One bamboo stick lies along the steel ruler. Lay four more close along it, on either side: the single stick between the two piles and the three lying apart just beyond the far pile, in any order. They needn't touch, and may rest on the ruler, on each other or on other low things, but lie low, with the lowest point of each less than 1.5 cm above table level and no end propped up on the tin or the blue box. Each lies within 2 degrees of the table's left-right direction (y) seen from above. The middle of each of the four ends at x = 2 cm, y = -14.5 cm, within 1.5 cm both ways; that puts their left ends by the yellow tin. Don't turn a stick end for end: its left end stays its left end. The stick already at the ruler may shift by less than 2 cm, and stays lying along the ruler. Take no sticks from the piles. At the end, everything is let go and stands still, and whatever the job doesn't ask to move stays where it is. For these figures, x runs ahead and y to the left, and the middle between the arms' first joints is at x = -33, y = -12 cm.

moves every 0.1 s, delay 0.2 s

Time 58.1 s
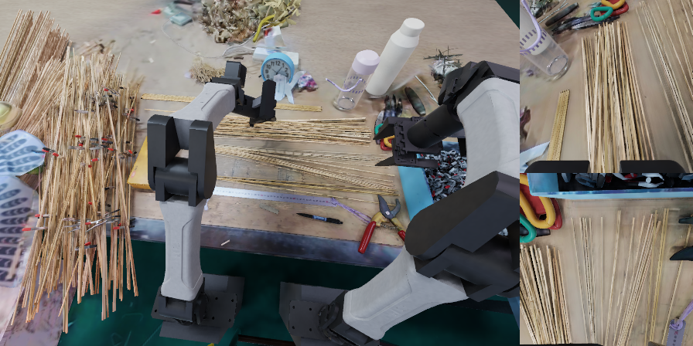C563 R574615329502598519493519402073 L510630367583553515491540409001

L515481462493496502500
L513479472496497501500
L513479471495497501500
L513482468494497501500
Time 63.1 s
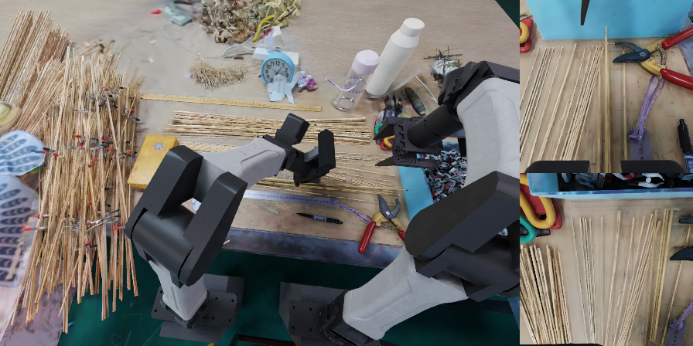C563 R574615329502598519493519402073 L540637315582556494492501400001

L498518497496500503500
L498516497496500503500
L498516497496500502514
L499516497496500502510
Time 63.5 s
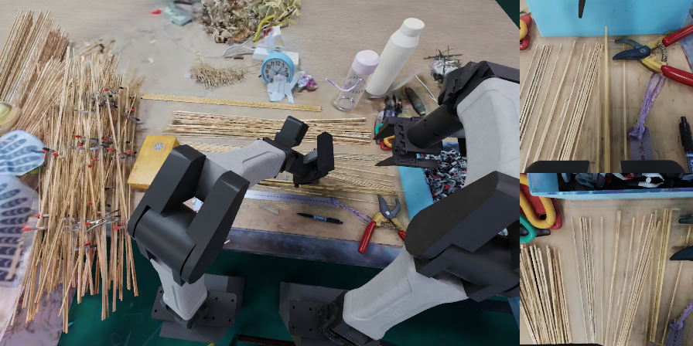C563 R574615329502598519493519402073 L540638315582557494492501400001

L499514497497500502505
L499508498498500501495
L500503500
hold
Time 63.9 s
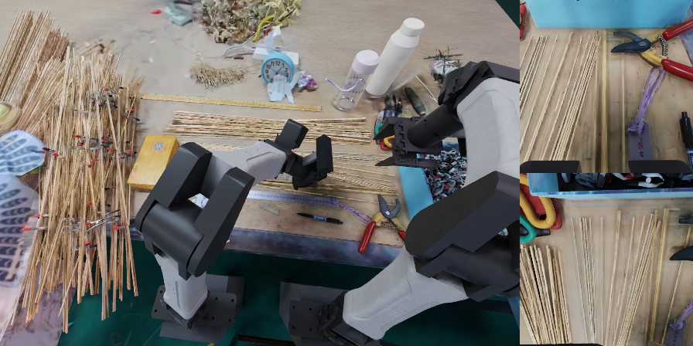C563 R574615329502598519493519402073 L540642314581558492492497400010

hold
hold
L500488501
L500477502
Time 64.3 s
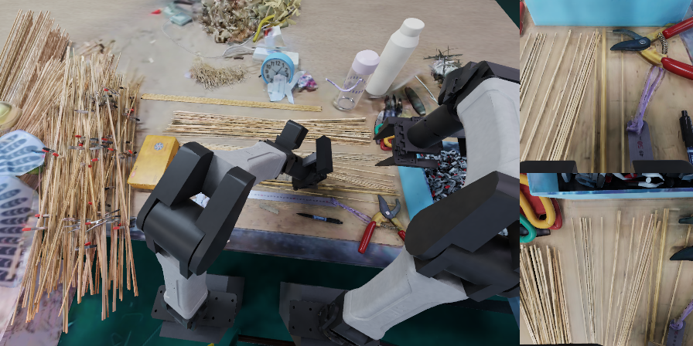C563 R574615329502598519493519402073 L540642314581558492492497400010

L495458502501500499540
L493437509505500497540
L488421512509501494540
L493431518512501492527
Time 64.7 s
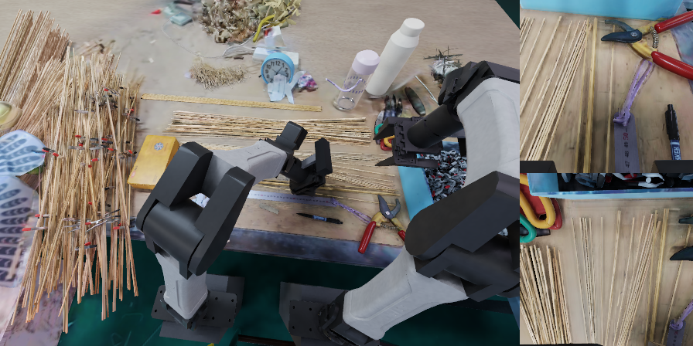C563 R574615329502598519493519402073 L536638309577562485493485401053

L487435516512501492514
L486447509509502494500
L485449507509502494500
L494454511511502493500
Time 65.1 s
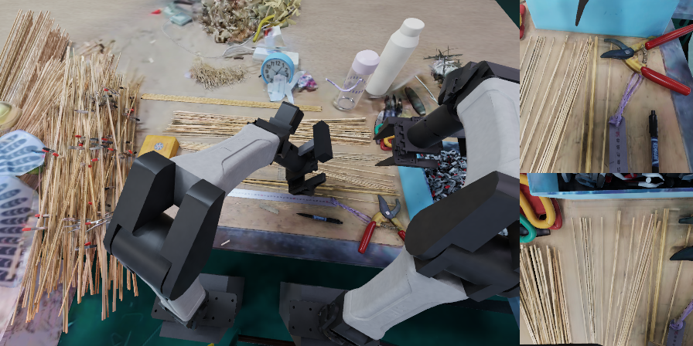C563 R574615329502598519493519402073 L531627310577562487494486401074

L500461511511502493500
L502469509509502494500
L502472507508502494500
L502473508508502494500
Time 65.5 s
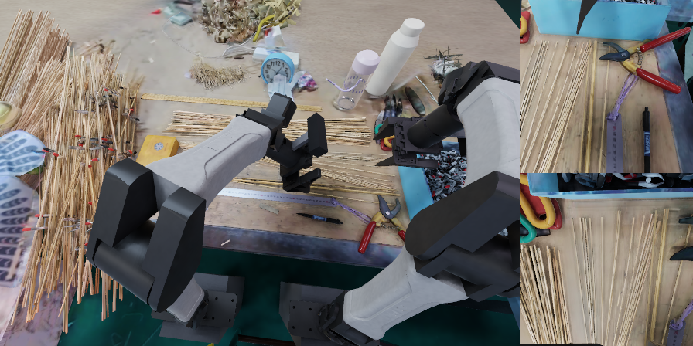C563 R574615329502598519493519402073 L529622311578561488493489401074

L502473508508502494500
L502476507507501495500
L501483504505501497500
L500493501
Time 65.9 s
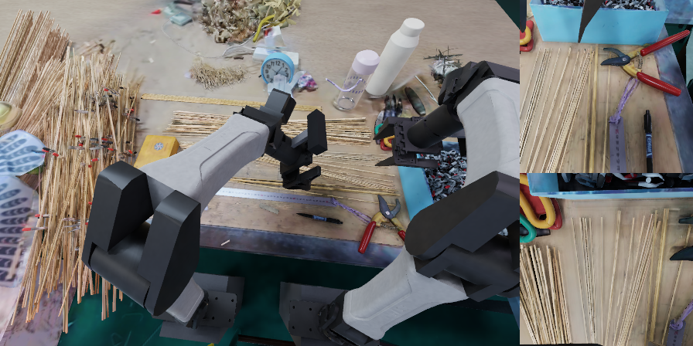C563 R574615329502598519493519402073 L529617312581559490492495400074

hold
L499503500
L500503500
L500503500
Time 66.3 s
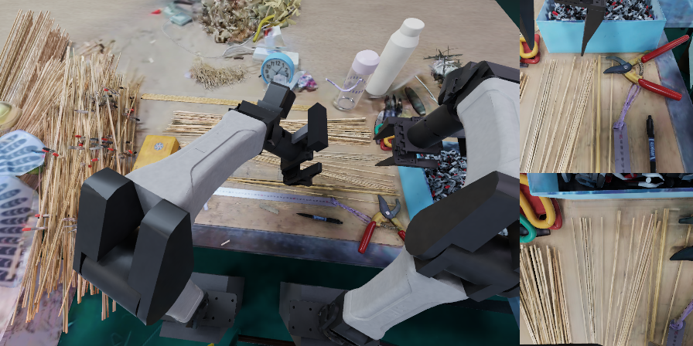C563 R574615329502598519493519402073 L529615313581558491491498400074

L500502500
L500503500
L500502500
L500502500
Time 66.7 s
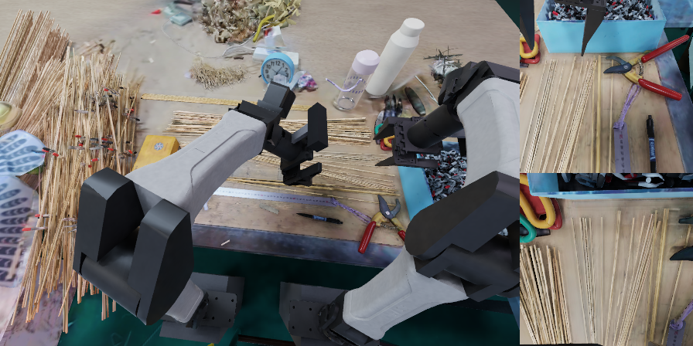C563 R574615329502598519493519402073 L529615313581558491491498400074

L500502500
L500502500
L500502500
L500502500
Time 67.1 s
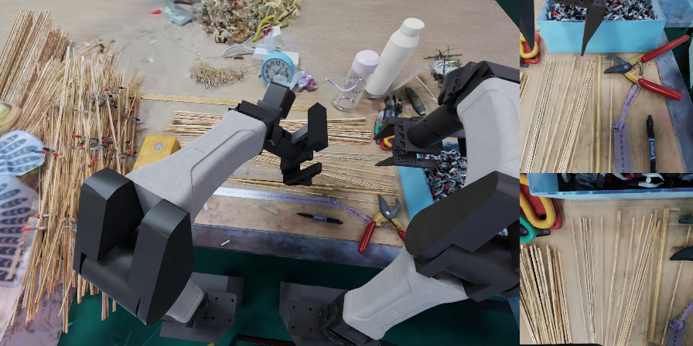C563 R574615329502598519493519402073 L529615313581558491491498400074

L500502500
L500502500
L500502500
L500502500
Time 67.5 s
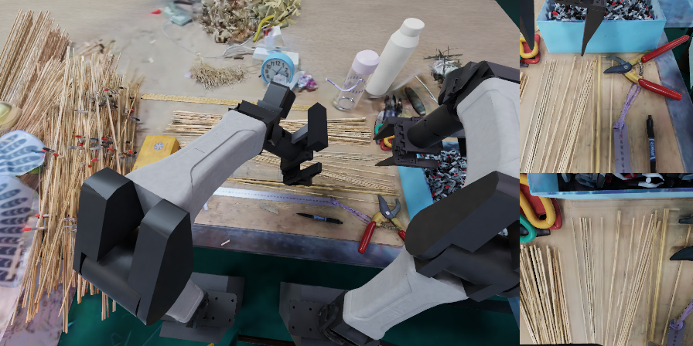C563 R574615329502598519493519402073 L529615313581558491491498400074

L500502500
L500502500
L500502500
L500502500
done
